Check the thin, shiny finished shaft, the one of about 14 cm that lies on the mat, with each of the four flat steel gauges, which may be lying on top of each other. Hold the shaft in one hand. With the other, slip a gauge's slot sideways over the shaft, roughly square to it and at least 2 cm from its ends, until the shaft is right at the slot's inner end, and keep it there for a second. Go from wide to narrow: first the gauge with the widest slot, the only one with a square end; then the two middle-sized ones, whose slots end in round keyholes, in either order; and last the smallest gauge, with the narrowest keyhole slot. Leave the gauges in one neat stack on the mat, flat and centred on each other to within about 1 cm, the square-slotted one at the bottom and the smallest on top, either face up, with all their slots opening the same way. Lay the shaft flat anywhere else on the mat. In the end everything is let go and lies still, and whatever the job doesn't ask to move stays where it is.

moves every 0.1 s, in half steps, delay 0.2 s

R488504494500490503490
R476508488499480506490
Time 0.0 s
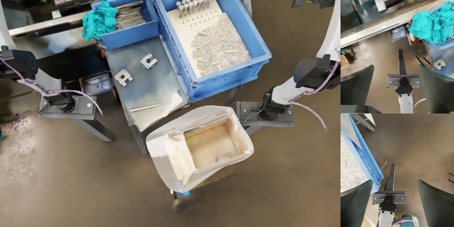C575 R607682390502587549600499498087 L385681394500588547600501498087

R452510477501466507484
R430506466503456510489
R414498458507454509484
R406492454509458511489
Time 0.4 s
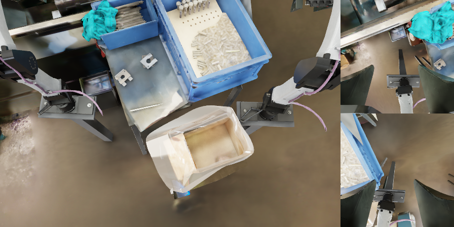C575 R603685388495589545600501509067 L385681394500588547600501498087

R411494458507462509494
R414496458507466509490
R416496457506468508490
R413494456507470509494
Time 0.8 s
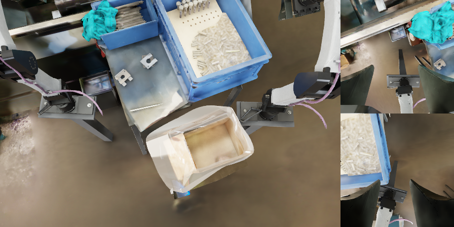C575 R589686381482588544595504530053 L385681394500588547600501498087

R435492469507480509500
R437494468507484509489
R427496465506482508490
R417496458506478508494
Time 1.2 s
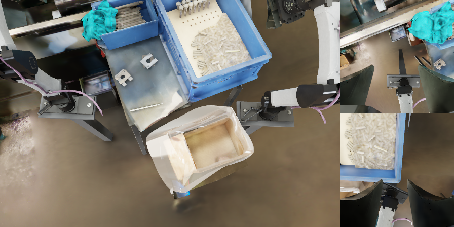C575 R578686375474587542589505545043 L385681394500588547600501498087

R445494469505488506500
R448496469505490506500
R440498468506486505500
R426498461506480505500
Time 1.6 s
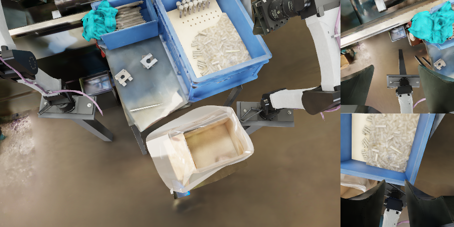C575 R566686370466585539582507557037 L385681394500588547600501498087

R451496470505490504500
R452498471505490504500
R444500470508488504500
R431502463506482505500
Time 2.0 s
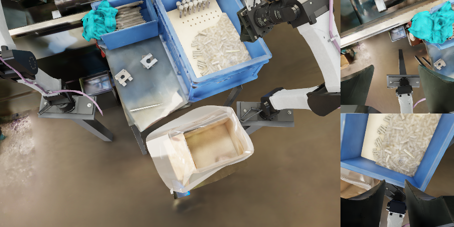C575 R555687364460585535573507568037 L385681394500588547600501498087

R454500473505490504500
R452502474505490504500
R441506473505486504500
R427512465505482504500
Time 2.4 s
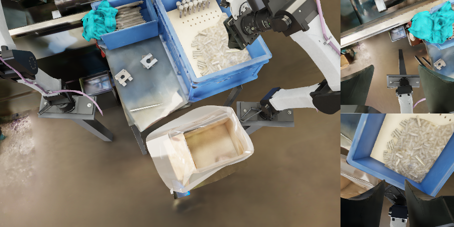C575 R545688359454583532564506576037 L385681394500588547600501498087

R450512478503490500500
R450514478503490500500
R440514475506486501500
R426518467506480501500
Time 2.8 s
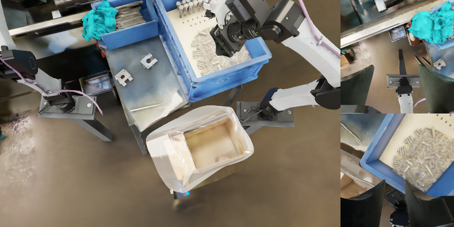C575 R535689354449581528555505584037 L385681394500588547600501498087

R449518477504486499500
R450520478503486500500
R442520474504484502500
R429526467506478501500
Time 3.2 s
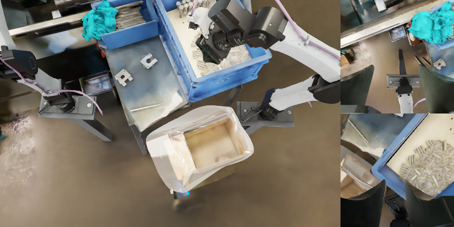C575 R524692349445580523544504590037 L385681394500588547600501498087

R449524474504484499500
R453526476504484499500
R445526475506480501500
R431534467507474499500
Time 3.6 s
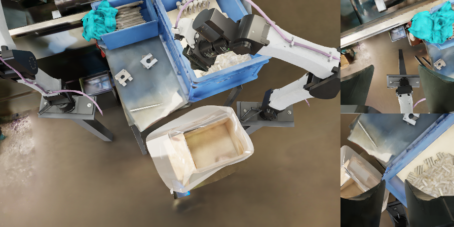C575 R515696344442580518534504594037 L385681394500588547600501498087

R452532474506480498500
R454534473506478498500
R447534471506476501500
R433544463506470501500
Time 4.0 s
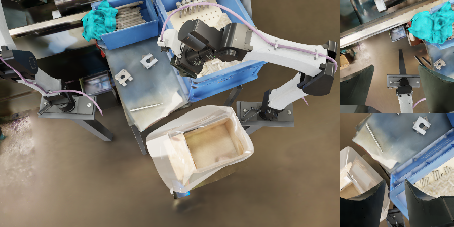C575 R505701340440579514524501597037 L385681394500588547600501498087

R454540470504476499500
R458544469503474500500
R453544466501472502500
R442556459503468500500
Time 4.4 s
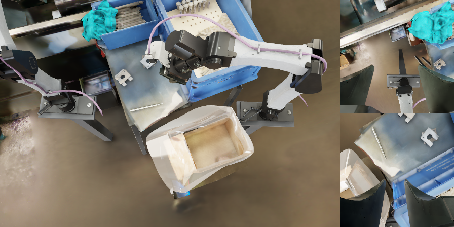C575 R496707336438578509512498599037 L385681394500588547600501498087

R459548464500474497500
R466552466502472499500
R460554468500470503500
R455568462500466503500
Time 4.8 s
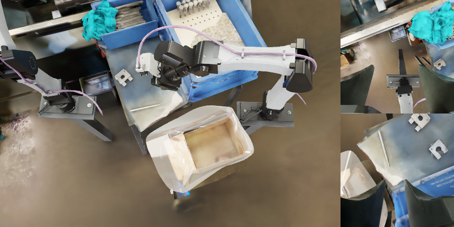C575 R489715332437578503500496600037 L385681394500588547600501498087

R470560465499472498500
R477562467499472498500
R474558470498474501500
R477564470498474501500
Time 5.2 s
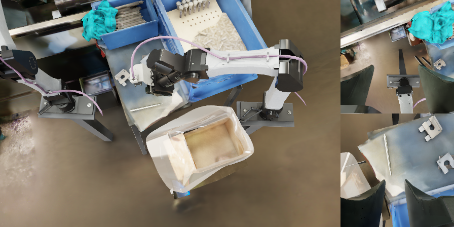C575 R482724329437577496488496599037 L385681394500588547600501498087

R488554471499478498500
R493544475499484498500
R491534479498490501500
R494536482497492500500
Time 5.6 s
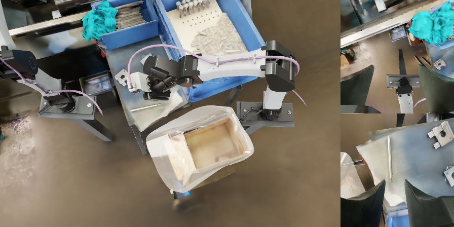C575 R480732327437577491479495598037 L385681394500588547600501498087

R498538484496494498500
R498532484497494500500
R498524484
R498522484
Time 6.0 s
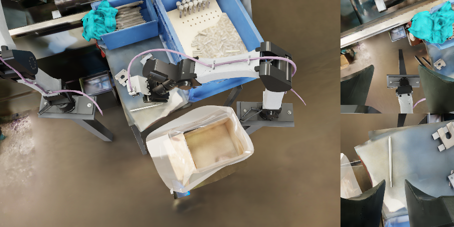C575 R479737327437577490479495598037 L385681394500588547600501498087

R498522484
R499526486
R502522486
R502516486
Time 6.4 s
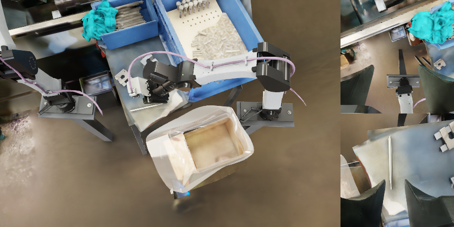C575 R478739327436576490478495598037 L385681394500588547600501498087

R499510486
R497508487
R497508487
R500508487
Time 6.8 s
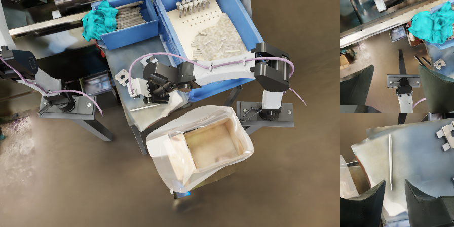C575 R479741326437577490478495597037 L385681394500588547600501498087

R501504492
R499502496
hold
hold
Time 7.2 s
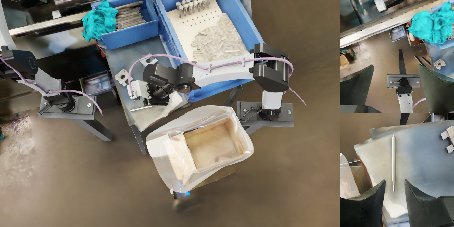C575 R479742325437577488476496597037 L385681394500588547600501498087

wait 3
R497512500499502496500
R496524501499504493500
R496532501498504491500
R497526502499504493500
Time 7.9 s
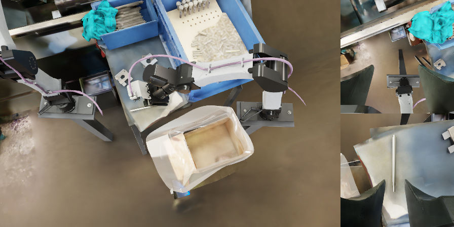C575 R479744325439578487476497597037 L385681394500588547600501498087

R492508503
R492502503500504497500
R492504503
R492506503500504497500
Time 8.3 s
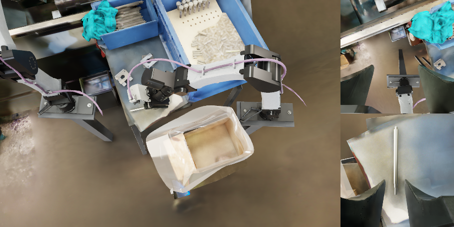C575 R480750324443581487476499597037 L385681394500588547600501498087

R492502506
R491500505
R491500505502504499500
R491498505
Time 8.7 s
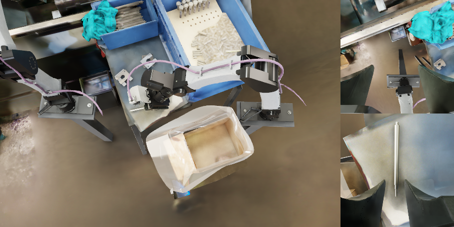C575 R481752324445582486475500597037 L385681394500588547600501498087

R491498505
R492500506
R492500506
R492500506
R494500505
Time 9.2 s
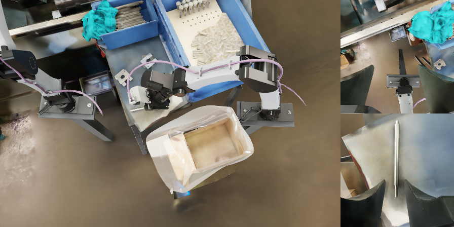C575 R481753324445582486475500597037 L385681394500588547600501498087

R494500505
R494500505
R494500505
R495500504
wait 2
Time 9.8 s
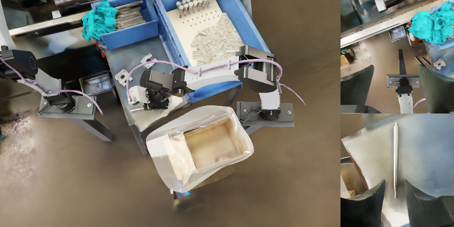C575 R480753324445582487476500597037 L385681394500588547600501498087

hold
hold
R501500502499500498463
R501500502499500498463
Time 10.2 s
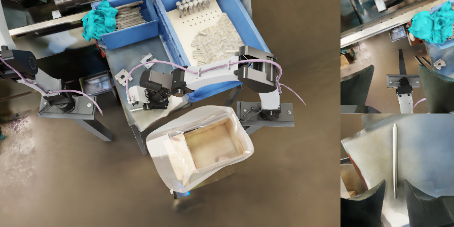C575 R479753324445582487477500597037 L385681394500588547600501498087

R503500500499500498484
R504500499499500498492
R504500499499500498492
R504500499499500498492
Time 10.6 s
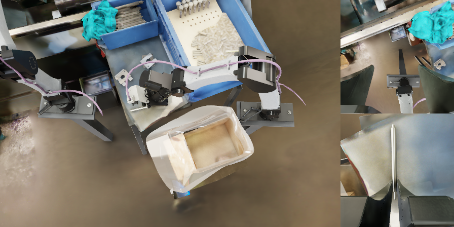C575 R479753325445582488477499597009 L385681394500588547600501498087

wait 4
R500490500498500501492 L509508495498508501495
R497482500498500504492 L520516490497516500495
R493462501500500510492 L538530481497524500492
R490446500501500514492 L553532474501528502495
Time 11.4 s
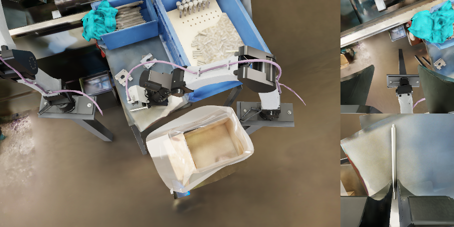C575 R479753325445583488478499597009 L386683394501589545600501497083

R488430501501500514492 L564532465503528500492
R484414502501500514492 L565532462503524500495
R477402503501498517492 L560534466503520500500
R466386506502500529492 L560536466503516500494
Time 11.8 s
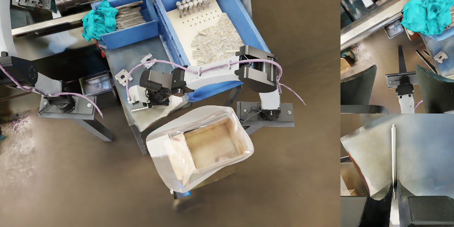C575 R482752325448585488478500597009 L395691389508590542598501481074

R465374507503500536492 L560538466501512502494
R469370506502500539492 L559540465501510502500
R472390504501500534492 L539528475
R479390506503500533492 L536528475501502502495
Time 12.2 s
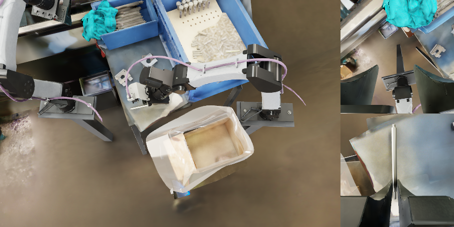C575 R480743325443581488478498597009 L407698384514591540595500468069

R487386510501502534492 L544532476503504500495
R493374513503502536492 L555540467503508500500
R494388512502502532492 L539528475
R504398515501500530492 L537528476501502502500
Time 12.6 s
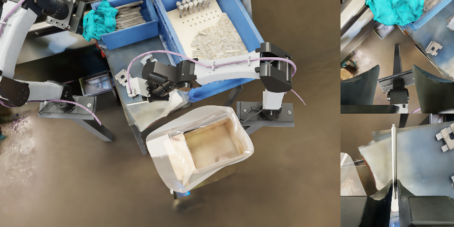C575 R479732325435575490479495598009 L416705379516591538592500461065

R511402517501500530492 L544532478503502500500
R516392521502500532492 L553540471500506500500
R511404514502500529492 L536528477
R518408516502498529492 L537528479503502500500
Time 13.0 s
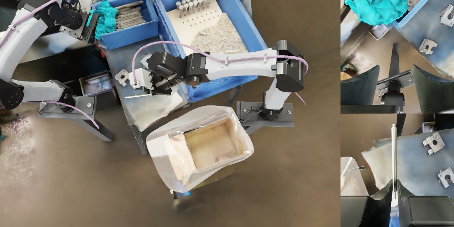C575 R480721328428568491481493598009 L425712374518592535589499455065

R527412522502498529492 L545534480504504499500
R532404528502498532492 L555544473503508500500
R523412520503496530492 L537534479
R528416519505494529492 L535536480500502503500
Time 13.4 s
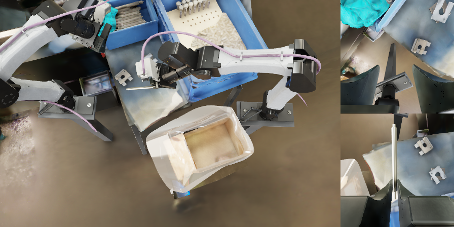C575 R484712332422562492484493599009 L433718370522592534586499449065

R538426523505494529492 L542544480501504502500
R547420532506496531492 L553554474498508501500
R534426521506496528492 L535540480
R540428522508494529492 L533542484500504503500
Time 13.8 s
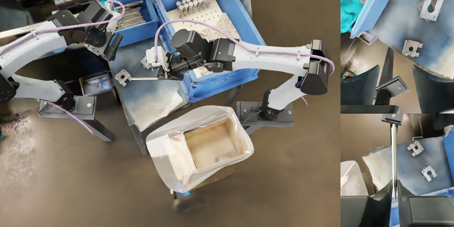C575 R489704337416554493487492599009 L442725365524592531582498443065

R551436529506494531492 L539546485501508502500
R559440537506494531492 L540554479500510503500
R563440535507492535492 L529554482498510504500
R562450531507490532492 L520546487500510503500
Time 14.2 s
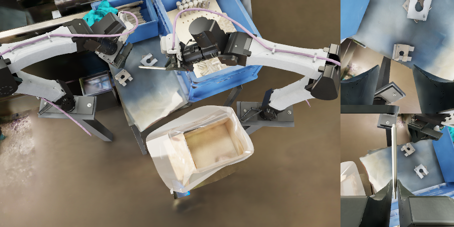C575 R496698344411545495490491599009 L449733362526592528578497438065

R558460523506490528492 L514540492498510501500
R541464511507488525492 L509530493498510501500
R535472503507488525492 L505522494498512501500
R531478501508490524492 L504516495500514500500
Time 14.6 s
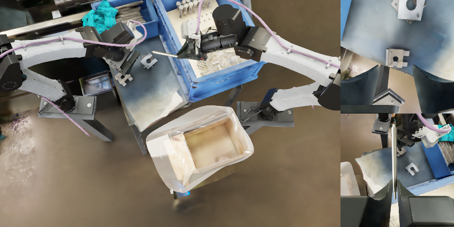C575 R505695351406535496492491599009 L452739360526593526576497435065

R531482501507490522492 L502514496500516500500
R527480499509492521492 L500512497498514501500
R523480497508492519492 L500512497498514501500
R521480494508492517492 L502510499500512500500
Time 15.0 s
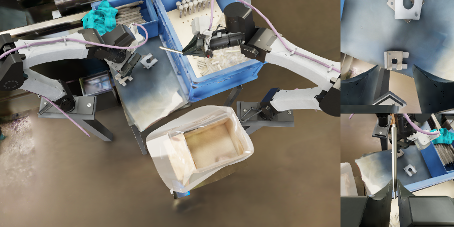C575 R508695354404527495492491599009 L452741360527593525573497431065

R520480497506494521492 L502508499500510500500
R520480497502494526492 L500506500500506500500
R521482494500494526492 L500504500
R517484486498492517492
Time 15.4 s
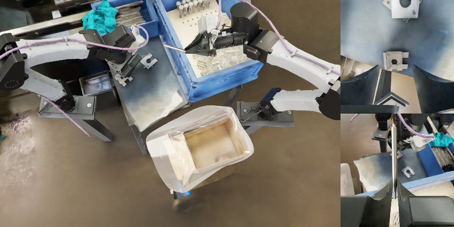C575 R510695356402519494492488599009 L453742359528593523570497429064

R513484485499492511492
R509480485503494510492
R509480488506496508492
R508482491506498508492
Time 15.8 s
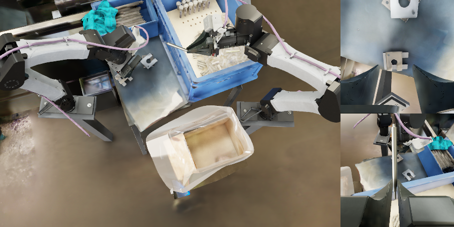C575 R511695356401515492490491599009 L453743359529593523569497428064

R508480491506498508492
R508484494505498506492
R505490496
hold
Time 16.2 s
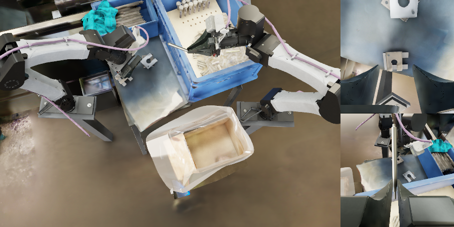C575 R512693354401512491489489599009 L453743359529593523569497427064

hold
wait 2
L496512498498498504500
L494524495496498505500
L489534493495498509500
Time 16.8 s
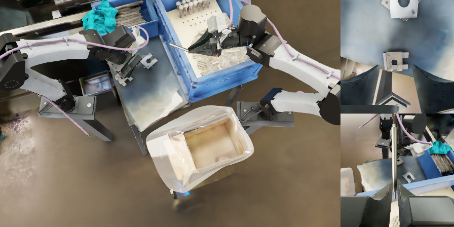C575 R513693354401512490489489599009 L453743359528593523569497427064

L488534491494498512500
L494522495495498509500
L495518496495498506500
L496516495495498506500
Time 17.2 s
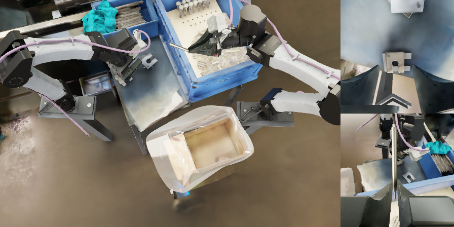C575 R513693354401512490489489599009 L451749358522595519569499427064

L496516495495498506500
L498512497496498505500
L498510497498498504500
L498512497496498505500
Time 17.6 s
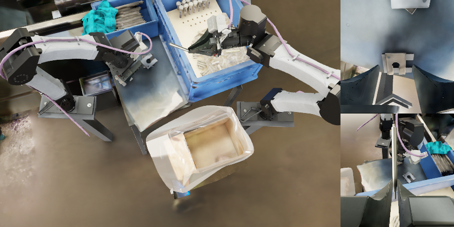C575 R513693354401512490489489599009 L450752358519597517569500428064

L498510497
L498508497
L499506498500498503500
L499504498
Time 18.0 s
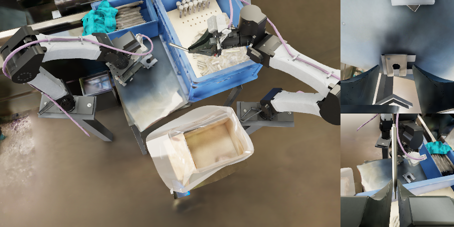C575 R513693354401512490489489599009 L449753357516597516569500428064

hold
hold
hold
L502500499500498500460
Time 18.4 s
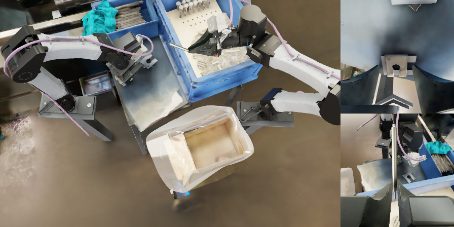C575 R513693354401512490489489599009 L449754357515598515569501428064

L502500499500498500460
L502500499500498500460
L502498499500498500462
L502498499500498500462
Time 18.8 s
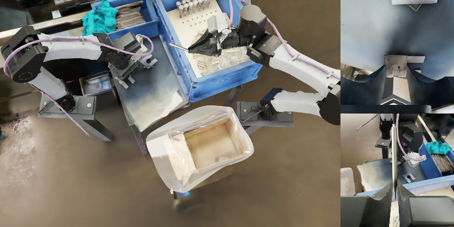C575 R513693354401512490489489599009 L449754357515598515569501428039

L500498500500498500462
hold
hold
hold
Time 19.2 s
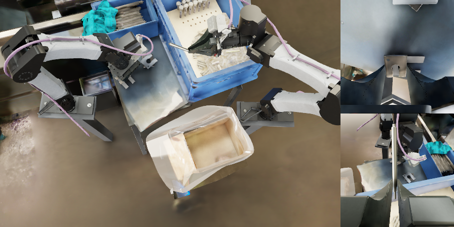C575 R513693354401512490489489599009 L449754357515598515570500429039

hold
L504490502502500496490
L508480504504500492490
L513462507509500485490
L519444511513500477490
L528434503511500481490
L532436493505500491490
L545450473502500496490
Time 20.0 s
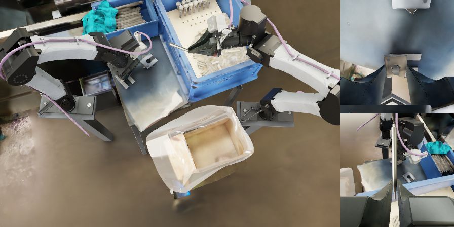C575 R513693354401512490489489599009 L450749358521596519570498429039

L559458462504500492490
L556476449502498496490
L550488444
L547498443500492497490
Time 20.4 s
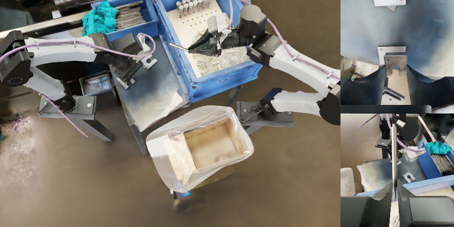C575 R513693354401512490489489599009 L456744349521596517567498426039

L544502446500490497490
L535498467502490496490
L528506478502492496490
L525512486502494493490
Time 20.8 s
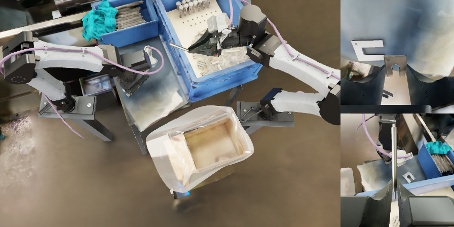C575 R513693354401512490489489599009 L460747339518597515568499427039

L520518487502496496490
L507522492
L495526496
L490526500
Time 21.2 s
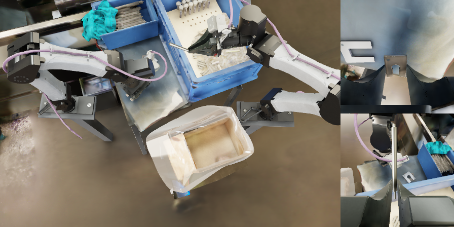C575 R513693354401512490489489599009 L463749336520597515569497428039

L490524500
L490522500502500506490
L490520500502500506490
L491520502502500506490
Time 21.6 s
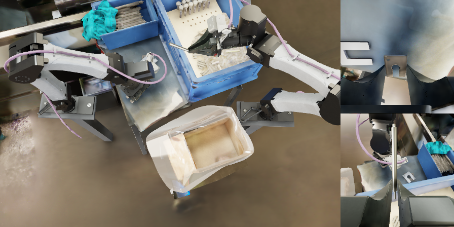C575 R513693354401512490489489599009 L462752336519597515570497429039

L491518502502500506490
L494514502
L497510502
L497506502
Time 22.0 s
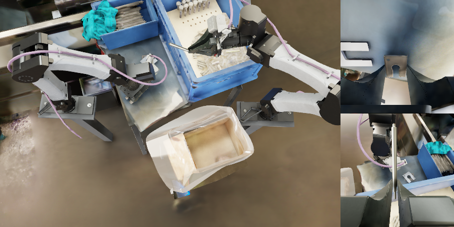C575 R513693354401512490489489599009 L460754336515598514570499429039

L497506502
L497504502
L497504502
L497504502
L497504502
L497504502
